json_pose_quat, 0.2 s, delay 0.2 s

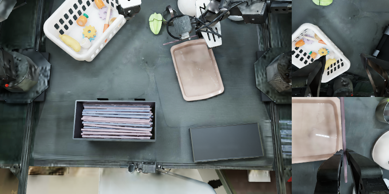R 128 -164 82, 11 17 -98, 96 25 15, 3. L 116 65 280, 1 0 -100, -96 -27 -1, 62. Camera -250 -8 838, 21 3 -98, 1 -100 -3
{"right": {"position": [0.128, -0.164, 0.082], "rotation": [0.006, -0.602, -0.792, -0.101], "gripper": 0.003}, "left": {"position": [0.116, 0.065, 0.280], "rotation": [0.003, -0.796, 0.605, -0.002], "gripper": 0.062}}

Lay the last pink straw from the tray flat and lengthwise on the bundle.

{"right": {"position": [0.079, -0.116, 0.129], "rotation": [0.021, -0.625, -0.776, -0.083], "gripper": 0.000}, "left": {"position": [0.116, 0.064, 0.280], "rotation": [0.004, -0.796, 0.605, -0.002], "gripper": 0.061}}
